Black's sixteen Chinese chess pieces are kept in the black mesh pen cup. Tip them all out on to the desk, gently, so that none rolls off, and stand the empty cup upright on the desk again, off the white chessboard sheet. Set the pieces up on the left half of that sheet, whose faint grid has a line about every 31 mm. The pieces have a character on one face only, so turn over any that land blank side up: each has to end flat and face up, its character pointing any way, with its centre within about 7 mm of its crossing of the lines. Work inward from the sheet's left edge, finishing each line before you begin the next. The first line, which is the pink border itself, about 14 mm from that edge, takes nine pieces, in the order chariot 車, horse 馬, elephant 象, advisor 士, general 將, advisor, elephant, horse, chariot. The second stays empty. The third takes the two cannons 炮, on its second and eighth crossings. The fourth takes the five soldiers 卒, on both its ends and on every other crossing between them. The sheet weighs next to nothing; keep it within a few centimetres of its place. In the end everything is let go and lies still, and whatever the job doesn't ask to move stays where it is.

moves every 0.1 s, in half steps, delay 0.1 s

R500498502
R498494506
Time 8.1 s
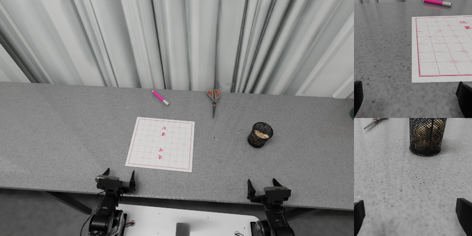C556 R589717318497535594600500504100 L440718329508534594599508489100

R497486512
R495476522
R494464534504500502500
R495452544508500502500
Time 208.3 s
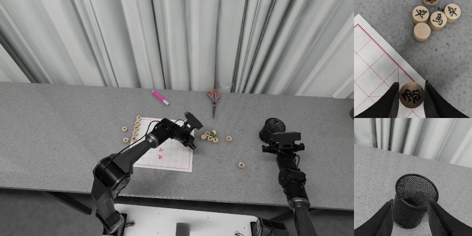C556 R603685357514538591596473497036 L514713365537589527561499421025

R426476541479464485500 L431506522502478500500
R426482537479464485500 L431508520500478500500
R424486533481462487500 L431508518500476500500
R424488529481462487500 L429510516500476502500
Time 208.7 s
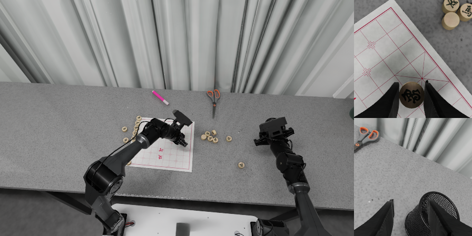C556 R592683365499549587591464521036 L503712367534589532570499429025

R421490525481462487500 L429510514500476502500
R421492521481462489500 L429512514500476502500
R421496517479462489500 L428514510500476500500
R419498513479462489500 L428516508500476500500
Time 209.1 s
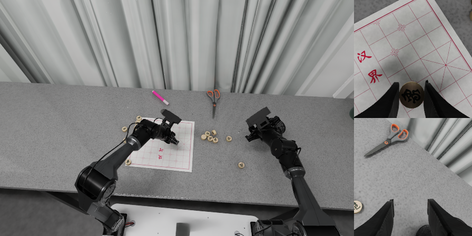C556 R580684371487560579579459545036 L492711368529589536579499438025

R418502509479462489500 L428518506500476502500
R418504505481462489500 L430518504500476502500
R420508501481460489500 L430520502500476502500
R422510497479460491500 L430522500498476502500
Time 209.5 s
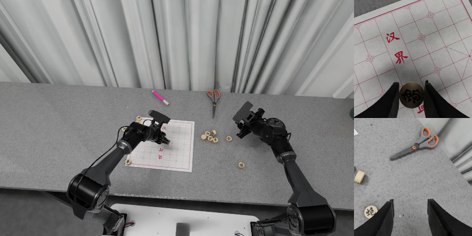C556 R568688376477571567563459566036 L481711367525588540586499449025

R421514491479460491500 L430522498498476502500
R419514487478460493500 L430524496498476502500
R419516483478460493500 L430526494498476502500
R418516477478460493500 L429528492498476502500
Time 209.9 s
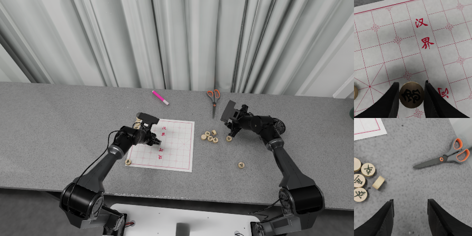C556 R557695379471580552543463582036 L469711365519588543592499461025

R422520471478460495500 L431528488498476502500
R424520469476460495500 L431528486498476502500
R428520464476460497500 L437530486498478502500
R437516460478464497500 L443530489498480502500
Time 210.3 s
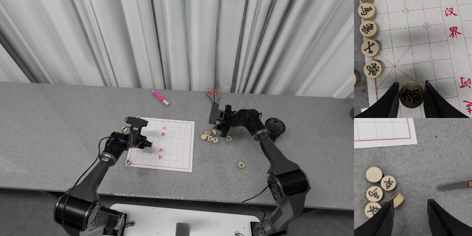C556 R545705380467588535522471593036 L459712362514588546596499473025

R447506457480470499500 L453530491496482502500
R457496459482476501500 L462528494496486502500
R467488458484482503500 L468528496496488502500
R473484458486486505500 L474528498496490502500
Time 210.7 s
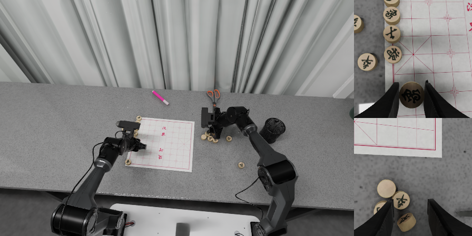C556 R538713379467592522507478597036 L452713359510587547598498482025

R477478457486488505500 L478528501496492502500
R477474459488488507500 L480528503496494504500
R479472459488490507500 L480528503496494504500
R479470459488490507500 L480526501496494502500
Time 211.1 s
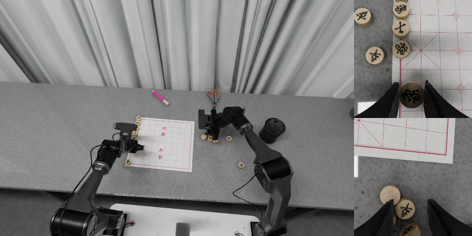C556 R536717379468593518502482598036 L450714358509587548599498486025

R479470457488490505500 L480526501496494502500
R481466457488490507500 L484526503494494504500
R487462459490492507500 L488526507494496502500
R489456459490494507500 L490526507494498502500
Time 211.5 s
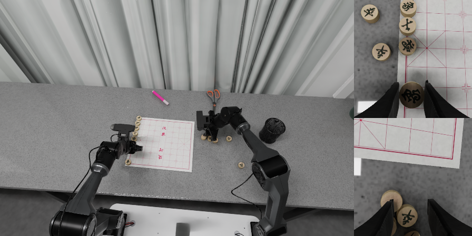C556 R534719379468594515499484599036 L448714357507587549599498489025

R489454459491496509500 L492526506494500504500
R489452459492496508500 L494526506494500502500
R492454460492496508500 L494526506494500502500
R494458464494496506500 L494524506494500502500
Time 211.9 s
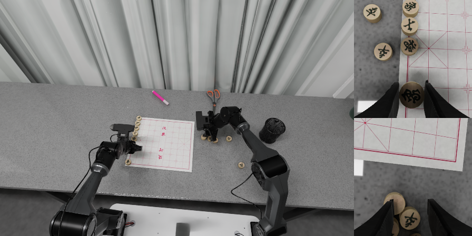C556 R534718378467593513498485599036 L447714357507587549599498489025

R496468472494496504500 L496518504
R499484482 L498510502
R499494490 L500504502
hold
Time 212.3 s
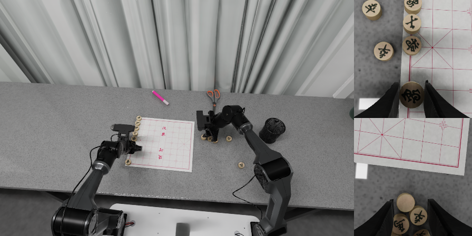C556 R533714374464593510497488599036 L447717358506588547599499490025

hold
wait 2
L500516500
L498544500
L498556500
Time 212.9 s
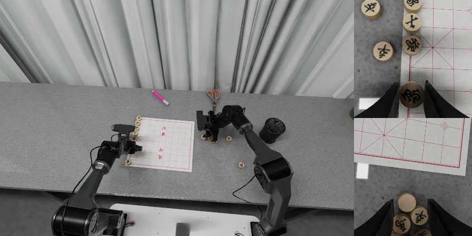C556 R533713374464593510496488599036 L447718358506588547599499489025

L498538500
L500516500
hold
hold
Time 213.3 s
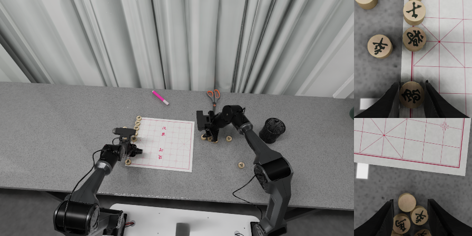C556 R533713374464593510496488599036 L446724358505588547599500489025

hold
hold
L502500498500498498514
L502500500500498498513
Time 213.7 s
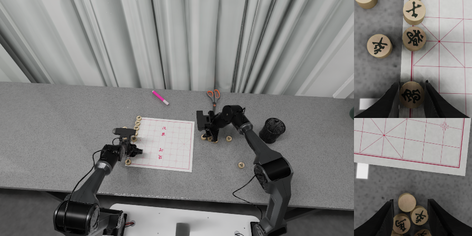C556 R533713374464593510496488599036 L446724357506588547599500489027

L500498500500500500507
hold
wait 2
L500464500
L500430498
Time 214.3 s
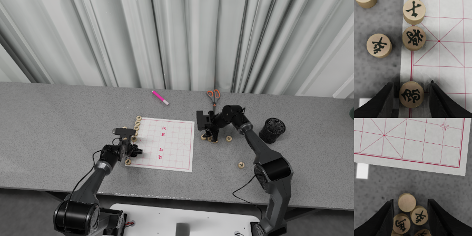C556 R533713374464593510496488599036 L446724357506588546599499489036

L500438498
L500464496
L498488494
L498492496
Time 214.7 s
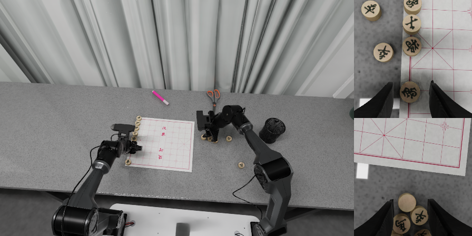C556 R533713374464593510496488599036 L447717358506588547599499489036

L498492498
L498492498
L498492498
L498494498
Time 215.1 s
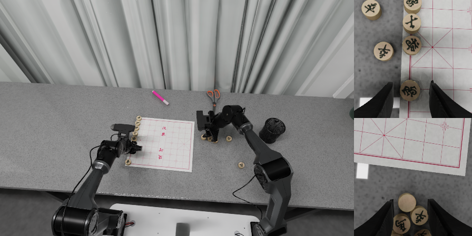C556 R533713374464593510496488599036 L447716357506588546599499489036

L498498500
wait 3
R502502500500504498500
R504502500498512498500
R508502500494524498500
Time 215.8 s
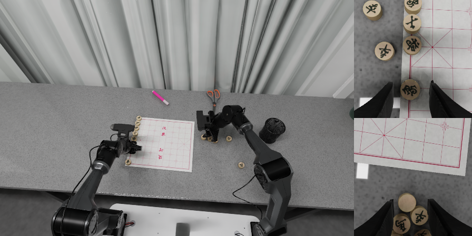C556 R533713374464593510497488599036 L446716357506588546599499489036

R514504499492536496500
R520504497492546494500
R522508495490554495500
R524508497492558494500
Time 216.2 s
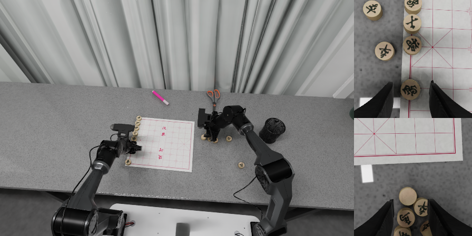C556 R535713374468594512517493598036 L446716357506588546599499489036

R524506497492560496500
R524506499494558496500
R524504501496554496500
R522504501498548496500
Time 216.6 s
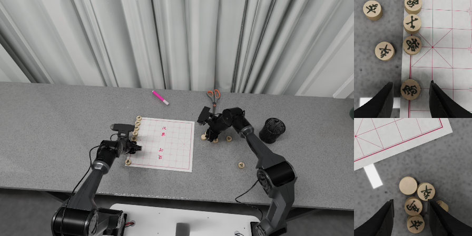C556 R538713372474595516547499588036 L446716357506588546599499489036

R518504503502538496500
R514506503504526498500
R510506505504514496500
R506506506504506496500
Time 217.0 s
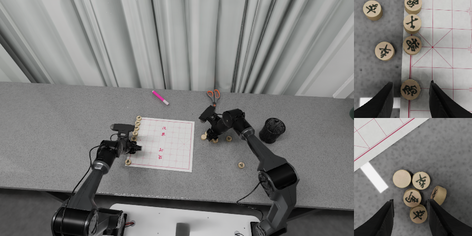C556 R541713372478596519565500576036 L446716357506588546599499489036

R504504506506502496500
R504504506506500496500
R504504506506500496500
R502504506
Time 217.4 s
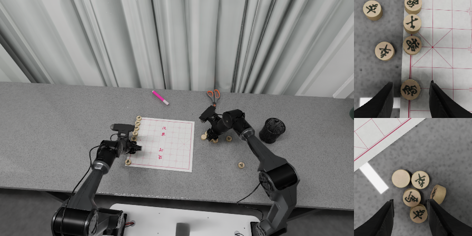C556 R541713372478596519566500575036 L446716357506588546599499489036

R502502504
hold
hold
hold
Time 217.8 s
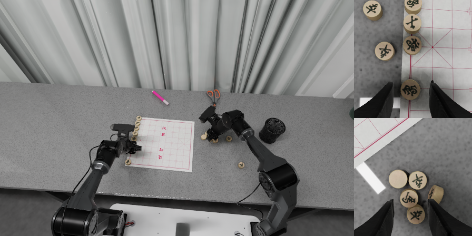C556 R541714372480596521566497575036 L446716357506588546599499489036

hold
R500508500
R498524502498500498500
R496530502
R496524502
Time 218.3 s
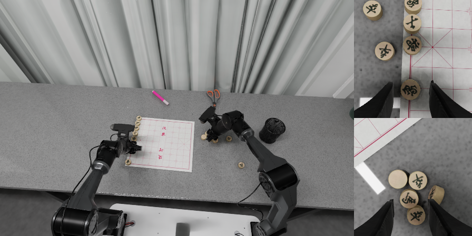C556 R541715372480596521566497575036 L446716357506588546599499489036

R498522502
R500518502
R500514502
R500514502
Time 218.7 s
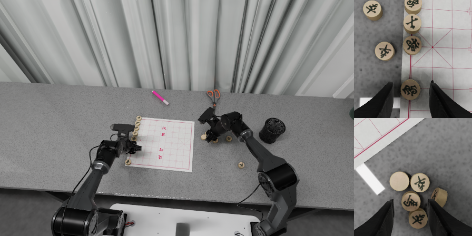C556 R541716372480595522566497575036 L446716357506588546599499489036

R500514502
R502510502
R500504500
R500500500
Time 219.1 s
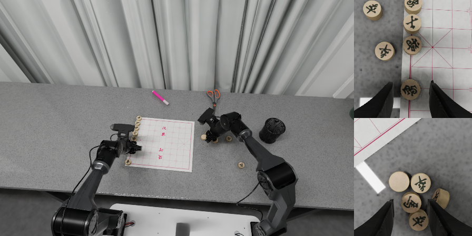C556 R541718372480596520566498576036 L446716357506588546599499489036

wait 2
R502516502
R502546504498500500500
R504560504
R504546502
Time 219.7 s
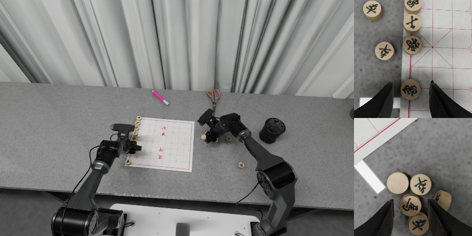C556 R541721373481596520566497575036 L446716357506588546599499489036

R504520502
hold
hold
hold
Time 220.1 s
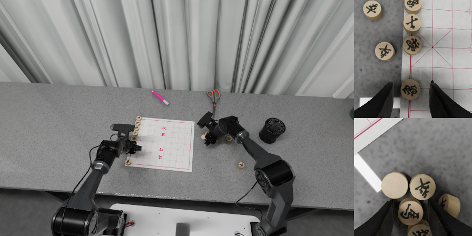C556 R541726373481596520566498575036 L446716357506588546599499489036

R502500500500500502482
R502500500500500502482
R500500498500500502491
R500498498500500502494
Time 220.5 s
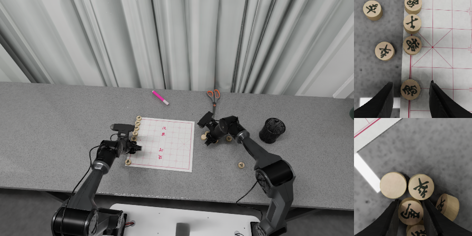C556 R541726373481596520566498575025 L446716357506588546599499489036

R500498498500500500494
R500500498500500500494
R500476496500500500504
R500454496
R500434496
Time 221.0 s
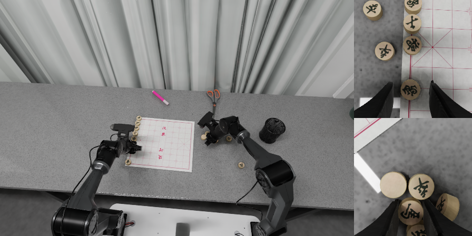C556 R541725373480596519566498576025 L446716357506588546599499489036

R498418498
R500438500
R502464500
R502482500
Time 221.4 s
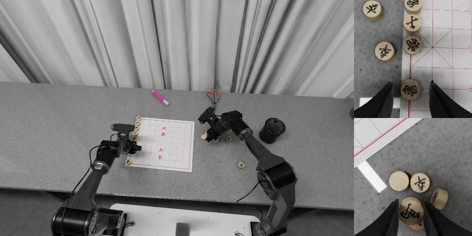C556 R541716373480596519565499576025 L446716357506588546599499489036

R502488502
R502488502
R502486502
R502488502
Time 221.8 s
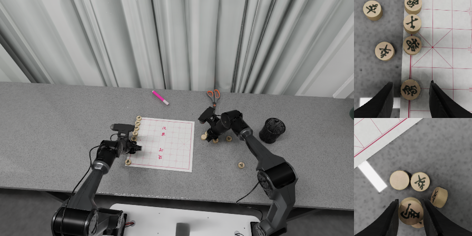C556 R541716372480596519565499576025 L446716357506588546599499489036

R500492502
R500496500
hold
hold
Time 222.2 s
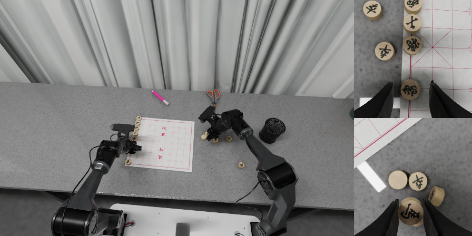C556 R541715373480596520566498576025 L446716357506588546599499489036

hold
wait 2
R468506474498492502500
R415518425496478504500
R396526402496472504500
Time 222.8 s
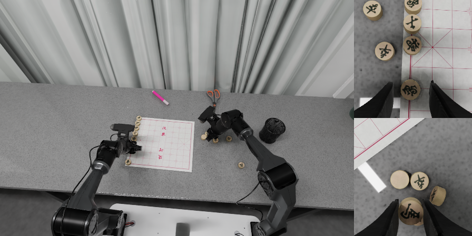C556 R539714371480596519564498577025 L446716357506588546599499489036

R424522429498480504500
R464512468500492504500
R492506494
R496506500
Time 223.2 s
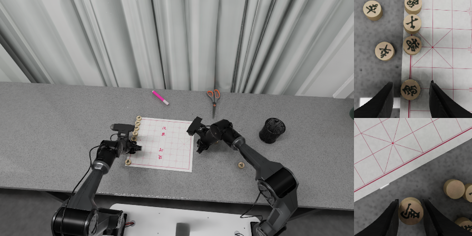C556 R528716360477596516555499584025 L446716357506588546599499489036

R496506500
R496508500
R496506500
R498506500
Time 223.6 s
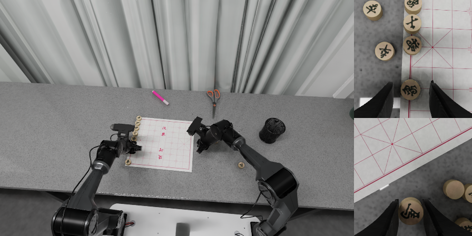C556 R528717360477596516555499584025 L446716357506588546599499489036

R498504500
hold
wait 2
R500520502
R498552502
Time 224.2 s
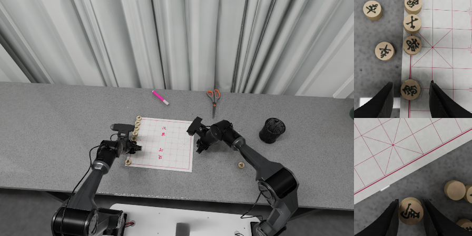C556 R528717360476596516555500583025 L446716357506588546599499489036

R498564502
R498548502
R498524500
R498506500
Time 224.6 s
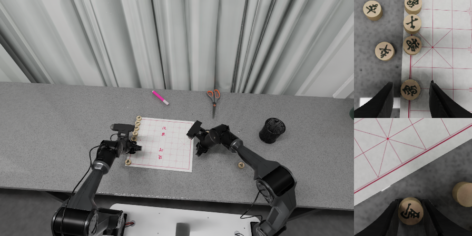C556 R528725360476596516557500582025 L446716357506588546599499489036

hold
hold
hold
hold
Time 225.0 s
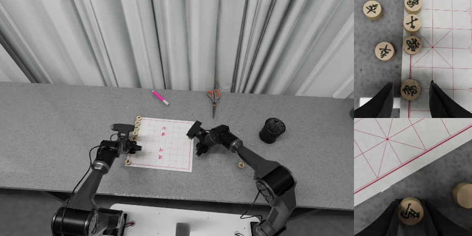C556 R528725360476596516556500583025 L446716357506588546599499489036

R498502500500498500514
R498502500500500500512
R500502500500500500507
hold
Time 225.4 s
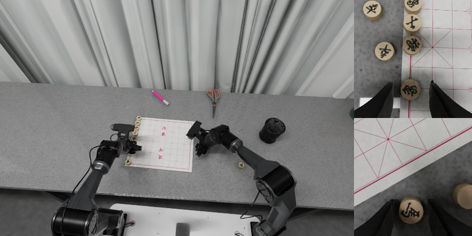C556 R528725360476596516556500583036 L446716357506588547599499489036

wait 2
R500466500
R500432498
R500438498
R502456498
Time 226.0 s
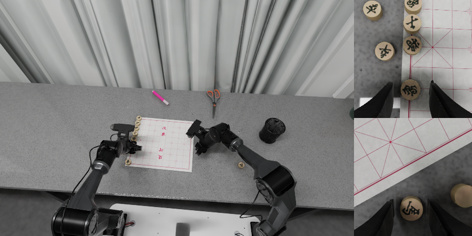C556 R527721360476596515555501583036 L446716357506588547599499489036

R504474498
R504480500
R504480502
R504484502
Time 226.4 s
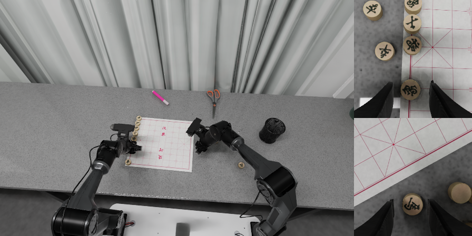C556 R527719360476596515555501583036 L446716357506588547599499489036

R502490500
R502496500
hold
hold
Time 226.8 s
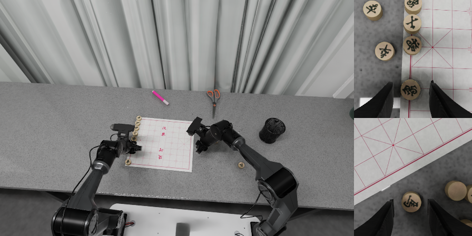C556 R527717360476596516556500583036 L446716357506588547599499489036

hold
R528492506502510500500 L523498511502508498500
R557486513504520502500 L545494523504516498500
R561488512504522502500 L547494523504518498500
R571492514504526502500 L558492525504520498500
R577494515504528502500 L566492526506522496500
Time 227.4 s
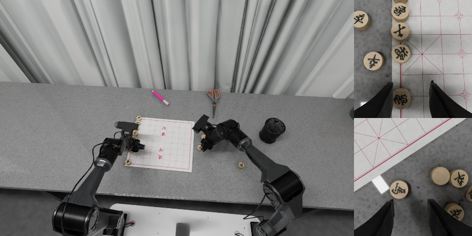C556 R534714361477595520562499578036 L451716360509588547599500483036

R567496514504524502500 L557492521504520496500
R571496512504526502500 L561492520506520496500
R577496507504528502500 L569492520506522496500
R567500508504524502500 L561492516506520496500
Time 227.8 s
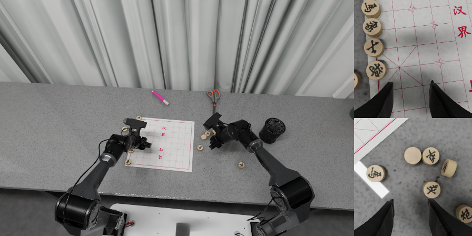C556 R545711362479594525573498569036 L460715364514587547596499472036

R570500506506526502500 L565490516506520496500
R576500503506530502500 L571490516506522494500
R566502502504526502500 L563488512506518494500
R570502500504528502500 L567488510506518494500
